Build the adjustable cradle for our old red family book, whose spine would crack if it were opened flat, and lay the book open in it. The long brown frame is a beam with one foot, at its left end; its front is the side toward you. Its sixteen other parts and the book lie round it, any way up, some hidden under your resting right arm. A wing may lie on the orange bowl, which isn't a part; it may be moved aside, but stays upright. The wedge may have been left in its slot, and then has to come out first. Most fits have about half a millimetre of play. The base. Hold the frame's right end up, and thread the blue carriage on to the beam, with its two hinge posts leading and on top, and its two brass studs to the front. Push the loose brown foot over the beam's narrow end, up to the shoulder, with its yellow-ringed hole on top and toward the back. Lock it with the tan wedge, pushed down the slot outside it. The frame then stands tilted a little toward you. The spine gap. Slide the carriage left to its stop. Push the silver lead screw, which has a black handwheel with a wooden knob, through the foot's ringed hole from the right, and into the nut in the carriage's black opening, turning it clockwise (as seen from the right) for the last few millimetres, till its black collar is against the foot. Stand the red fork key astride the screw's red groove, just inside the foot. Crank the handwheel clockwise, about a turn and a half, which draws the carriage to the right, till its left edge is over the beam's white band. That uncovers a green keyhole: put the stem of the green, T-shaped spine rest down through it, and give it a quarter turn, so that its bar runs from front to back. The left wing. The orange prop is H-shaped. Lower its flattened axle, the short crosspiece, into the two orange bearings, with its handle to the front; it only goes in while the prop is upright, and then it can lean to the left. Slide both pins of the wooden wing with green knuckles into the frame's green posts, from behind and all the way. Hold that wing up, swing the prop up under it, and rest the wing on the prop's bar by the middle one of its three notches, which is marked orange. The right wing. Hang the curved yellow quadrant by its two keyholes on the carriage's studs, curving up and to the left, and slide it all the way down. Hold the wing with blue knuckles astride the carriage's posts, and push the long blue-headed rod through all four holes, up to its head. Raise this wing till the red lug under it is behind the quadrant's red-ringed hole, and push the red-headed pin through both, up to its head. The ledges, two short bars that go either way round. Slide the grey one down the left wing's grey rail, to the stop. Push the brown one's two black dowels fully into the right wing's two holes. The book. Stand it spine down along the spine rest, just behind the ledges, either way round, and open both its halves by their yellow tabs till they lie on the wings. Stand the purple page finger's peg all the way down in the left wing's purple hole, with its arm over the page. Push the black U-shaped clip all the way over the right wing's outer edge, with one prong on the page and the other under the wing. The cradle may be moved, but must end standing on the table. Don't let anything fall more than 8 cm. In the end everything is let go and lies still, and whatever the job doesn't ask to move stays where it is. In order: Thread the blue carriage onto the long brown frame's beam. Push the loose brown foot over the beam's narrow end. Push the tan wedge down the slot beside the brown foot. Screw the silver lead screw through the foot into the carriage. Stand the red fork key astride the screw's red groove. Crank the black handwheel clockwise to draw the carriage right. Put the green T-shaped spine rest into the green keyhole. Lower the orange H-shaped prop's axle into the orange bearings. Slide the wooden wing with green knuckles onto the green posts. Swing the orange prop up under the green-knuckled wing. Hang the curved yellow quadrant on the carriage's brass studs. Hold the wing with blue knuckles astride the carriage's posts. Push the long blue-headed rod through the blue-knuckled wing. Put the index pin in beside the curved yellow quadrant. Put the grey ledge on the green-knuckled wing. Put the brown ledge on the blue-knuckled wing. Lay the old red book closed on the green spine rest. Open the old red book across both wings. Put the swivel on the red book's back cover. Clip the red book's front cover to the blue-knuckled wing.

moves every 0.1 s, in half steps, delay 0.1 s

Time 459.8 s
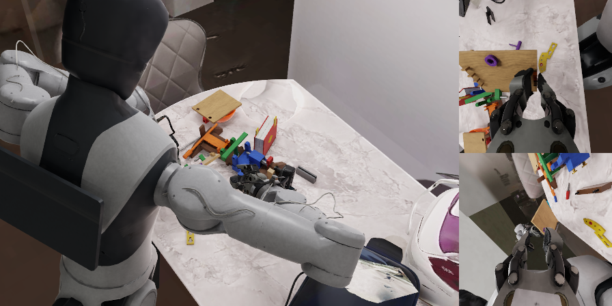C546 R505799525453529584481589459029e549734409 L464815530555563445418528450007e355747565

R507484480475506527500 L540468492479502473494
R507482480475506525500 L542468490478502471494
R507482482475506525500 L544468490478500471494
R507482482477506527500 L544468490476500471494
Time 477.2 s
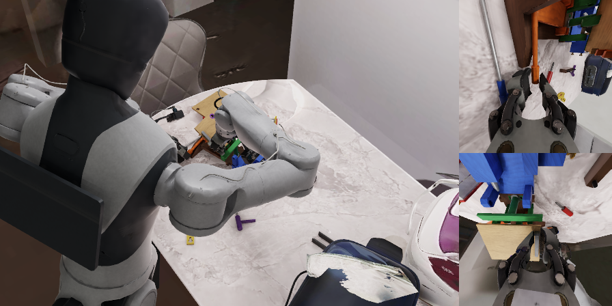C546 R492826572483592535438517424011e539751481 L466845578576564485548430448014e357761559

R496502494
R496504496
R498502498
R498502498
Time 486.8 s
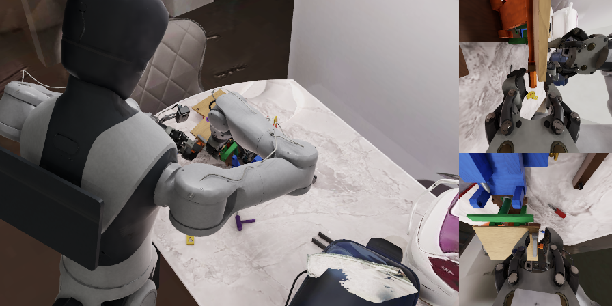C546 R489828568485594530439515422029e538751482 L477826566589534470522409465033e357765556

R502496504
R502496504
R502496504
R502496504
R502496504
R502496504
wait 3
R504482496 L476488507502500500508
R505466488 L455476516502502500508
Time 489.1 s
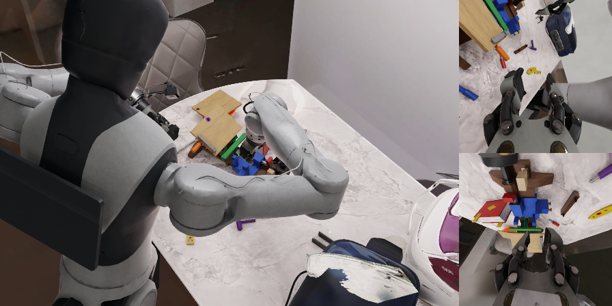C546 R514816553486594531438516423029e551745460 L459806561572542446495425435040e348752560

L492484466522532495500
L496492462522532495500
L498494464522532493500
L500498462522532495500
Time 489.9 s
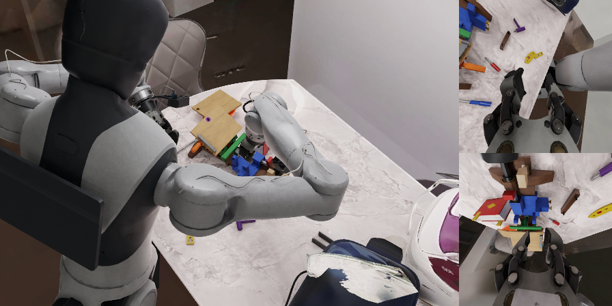C546 R514815553486594531438516423029e551746460 L456804547547559434457450425040e353752562

R502504496 L502508456522534495500e524518501
R502504498 L502510456522534495500e526518501
R500504498 L506508456522532493500
R500504498 L504512456522532495500
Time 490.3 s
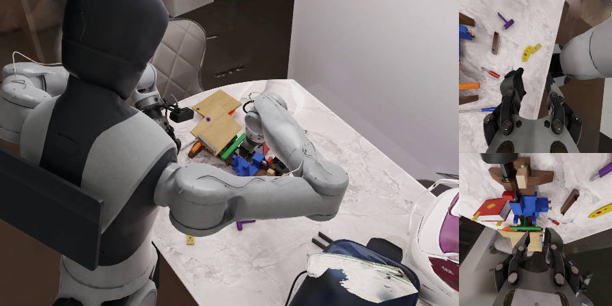C546 R514815553486594531439516423029e551746459 L456807539533568435438464430040e358754563

R500504498 L506512454522534495500
R500504498 L508516454522534497500
R500504498 L509518451522534497500
L511524449522534495500
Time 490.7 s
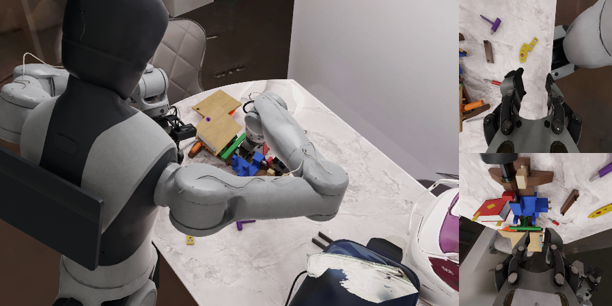C546 R514815553486594531439516423029e551746459 L457810531521578441422477442040e365756564

L511528449522534495500e546500508
L515536445520534495500e552498507
L517540447522534495500
L519544445520532497500
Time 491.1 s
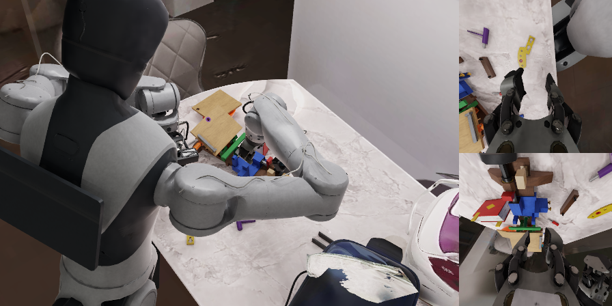C546 R514816553486594531439516423029e551746460 L460817522511587451409488459040e375757565

L521546445518530497500
L516536459512520497500e550496499
L516538461510518497500e550490501
L520548467518522497500
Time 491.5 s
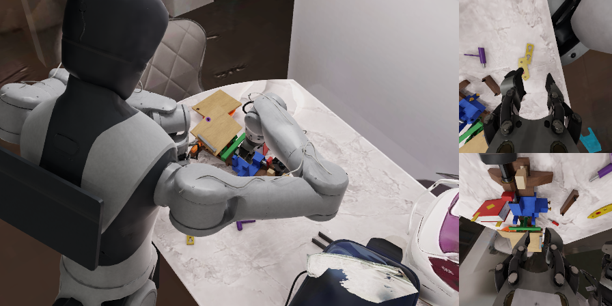C546 R514816553486594531439516423029e551746460 L464825512505592460403495475040e387761563

L522548455514522499500
L518546457510518499500
L516542467508514500500e550494489
L512536469506512500500e548482495
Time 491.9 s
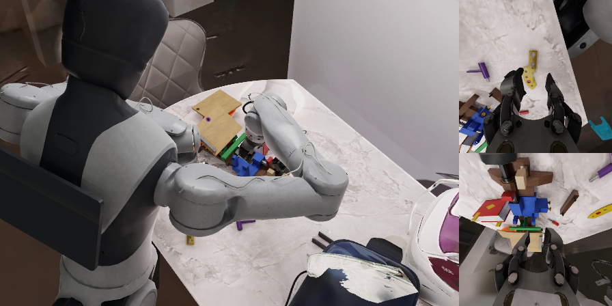C546 R514816553486594531439516423029e551746460 L469834505502595469401498488040e397763560

L511528485510510497500
L507522486506508500500
L505516486e528480501
L503514488e526472505
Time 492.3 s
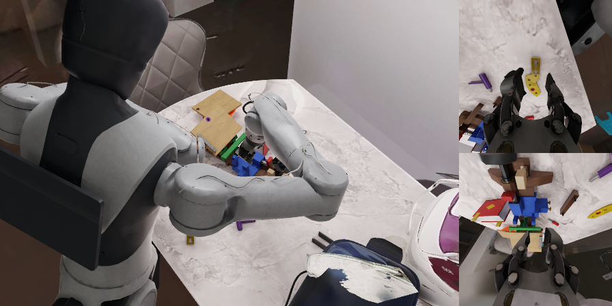C546 R514816553486594531439516423029e551746460 L471840502501596473400499494040e404761558

L502514500
L500514498502502500500
L500514494e518478503
L499516490e524472503
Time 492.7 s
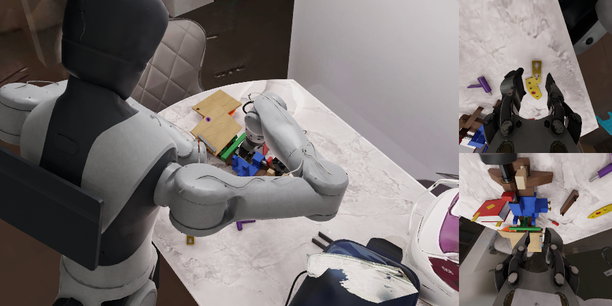C546 R514816553486594531439516423029e551747460 L472842501501596473400499495040e407758559

Re498510498 L500514500
Re498510498 L500508498
L500504496
L500502496e510484501
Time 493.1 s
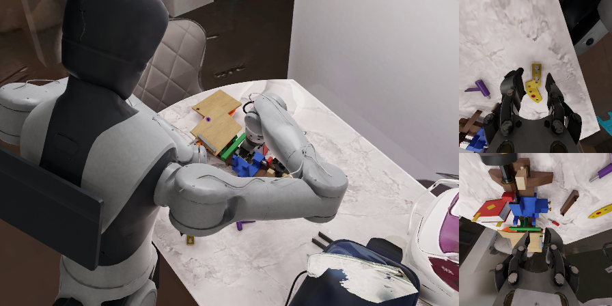C546 R514816553486594531438516423029e551748459 L472844500500597474400499495040e410755559

Le510484503
hold
hold
hold
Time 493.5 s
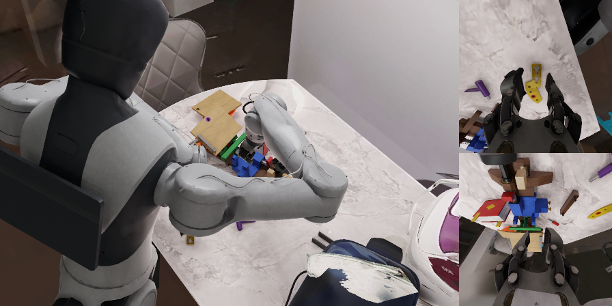C546 R514816553486594531438516423029e551748459 L472844500500596474400499495040e411753559

hold
L496512498500502498500
L496520496
L492520496e512492497
L496516494e518484497
L498514500
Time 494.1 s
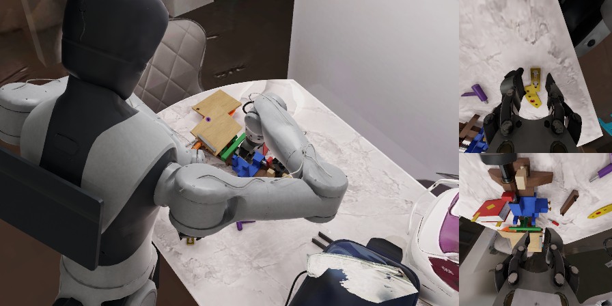C546 R514816553486594531438516423029e551748459 L471847499501596473400500496040e412753559

L500514498
L500514498
L498514494e516490495
L498514494e520486495
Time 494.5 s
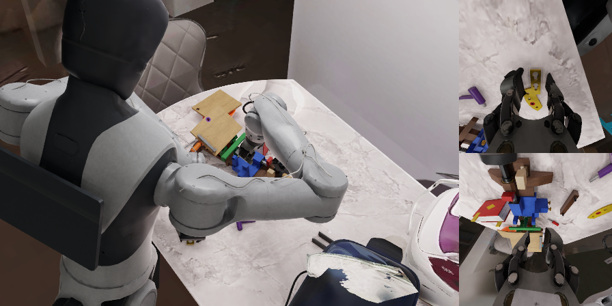C546 R514816553486594531438516423029e551748459 L471850499501596473400500496040e414753558

L500508502
hold
hold
hold
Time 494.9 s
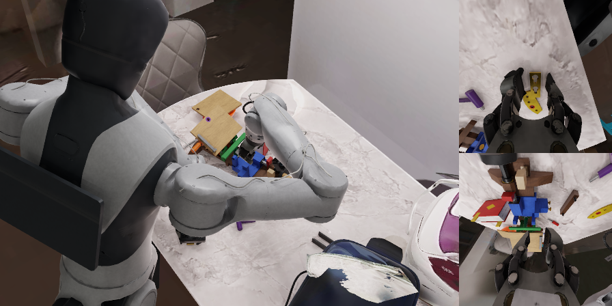C546 R514816553486594531438516423029e551748459 L471851498501596473400500496040e416751558

L498500500500502500460
L498500500500502500460
L500500500502500500474
L500500500502500500480
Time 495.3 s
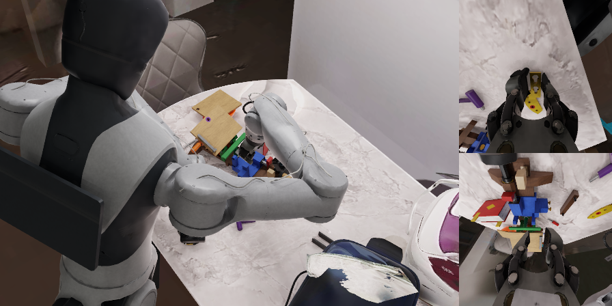C546 R514816553486594531438516423029e551748459 L471851498501596474400500497021e416751558

L500500500500500500480
L498500500500500500480
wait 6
R496496494508486502494 L500478500
R491490490516472503494 L500456500
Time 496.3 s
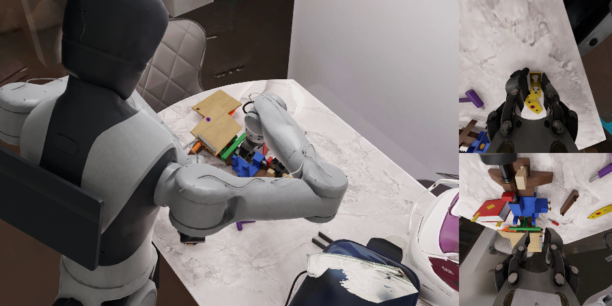C546 R513815553485594531440517422028e551748458 L471851498501597474400500496021e416750558

R495490484516468505500 L505450512502516494490
R495490482516468507500 L503458522505530488490
R495490482516468507500 L503466528507532484490e501444516
R495490482516468505500 L501468526507532486490e505438514
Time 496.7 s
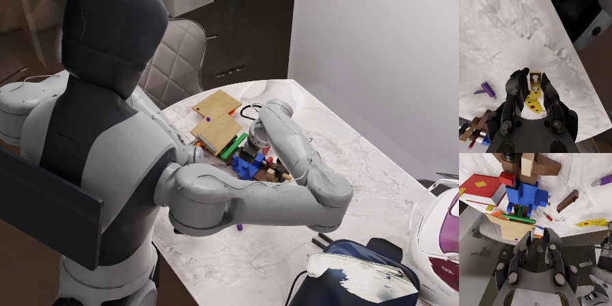C546 R511813551473588538460526412024e553748452 L471843501503597476401505510021e415744561

R493490484516468505500 L498472532509534487490
R493490484516468507500 L497472528509532485490
R493492484516468507500 L497472528507532486490e500438508
R497492484516468505500e505484484 L495472526507532488490e506426502
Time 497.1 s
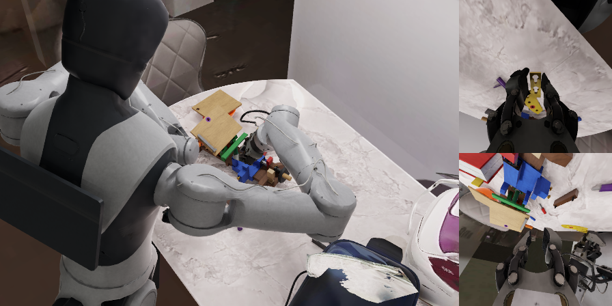C546 R508810548459582540483536408024e553748446 L471837507508598480407515534021e414733564

R495492484516468505500e507476490 L498472534511534487490
R501490486516468505500 L497472528509534487490
R499488488518468505500 L497472528507532486490
R499490488518470505500 L497474528507532486490e494440498
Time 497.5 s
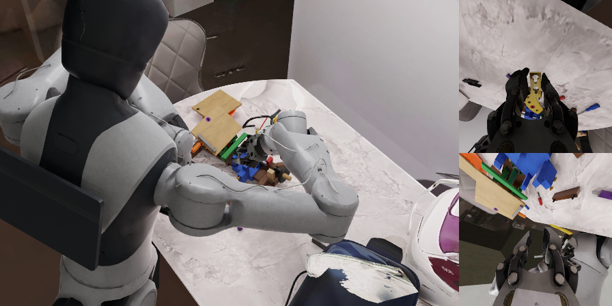C546 R506808545445574538504548412024e554745444 L471831512514598484420521557021e413721564

R497490486516468505500 L495474528507532488490e494440494
R497490486516468505500e503480510 L496472532509532487490
R495488488516468505500e503482514 L498472530509532487490
R495490486516466503500 L498474530509532487490
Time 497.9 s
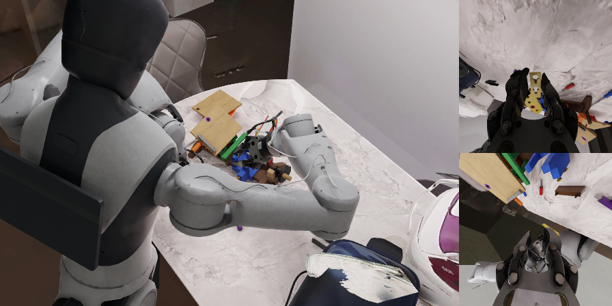C546 R504806541433567532522559423024e554743445 L470825517520597484439525575021e411710564

R493490488518466505500 L497474528509532485490
R493490488518466505500 L496472530509532487490
R493490488516468505500 L496472530507532488490
R493488488516468505500 L498472530507530486490
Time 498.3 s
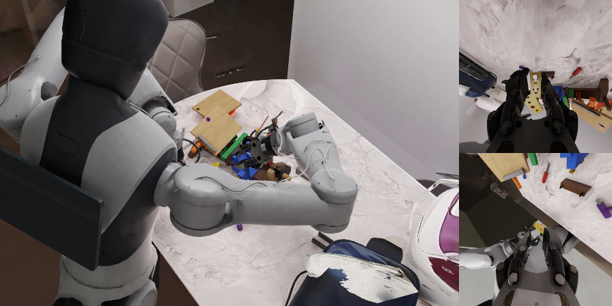C546 R502803538423560522537570439024e554742449 L470820523527595484462526589021e407702563

R493490488518466505500 L495486520506516494490
R493490488518466505500 L496496508
R491490488516466505500
R491490488516466503500
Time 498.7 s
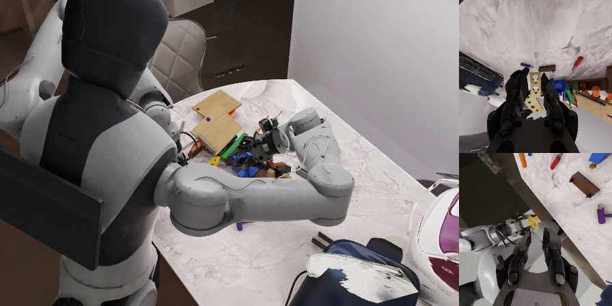C546 R500801535417555510547579460024e553743454 L470817526529594484472524593021e404698563

R491490488518466503500
R491488488518466505500
R489490489516468505500
R485494489516468505500
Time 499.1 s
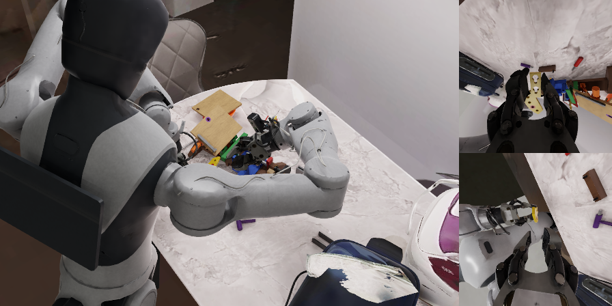C546 R498799532414551495551584483024e552743460 L470817526529594484473524593021e405698563

R490498495508482504500
R490504499
R490506497e502480506
R486508497e502476508
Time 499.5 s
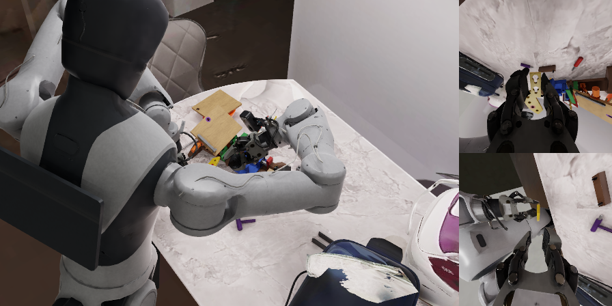C546 R496798531414550489551586492024e551744463 L470817526529594484473524593021e405698563

R490508495502496498500
R488506497
R488506497
R492504496
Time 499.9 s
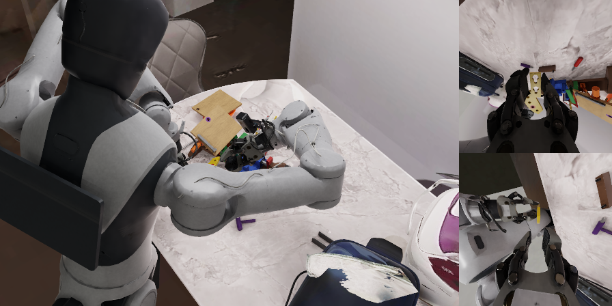C546 R494800530414550489551586494024e551741464 L470817526529594484473524593021e405698563

R496504496e500486506
R500502498e500486506
R502500498
hold
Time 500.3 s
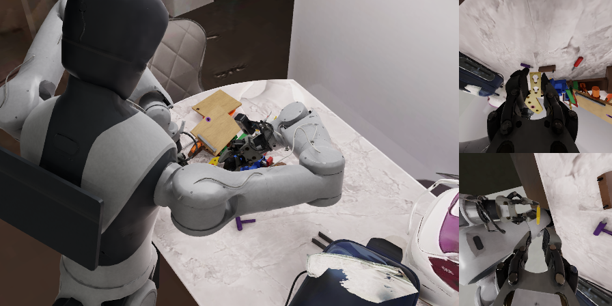C546 R493800530414550488551586494024e551740465 L470817526529594484473524593021e405698563

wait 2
R484510497
R468522496
R474518493
R476518491496498498500
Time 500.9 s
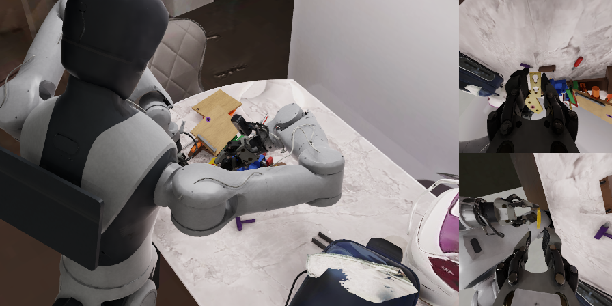C546 R489802530414550489551586494024e551740465 L470817526529594484473524593021e405698563

R476518495e497494512
R474518493e497494512
R486510497
R486508499
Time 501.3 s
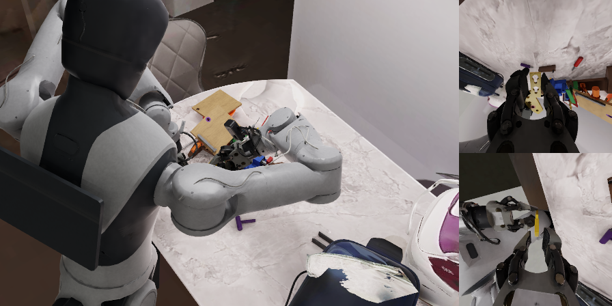C546 R485806529415551488552585493024e550740467 L470817526529594484473524593021e405698563

R486508499
R486508495
R488510495
R486510495
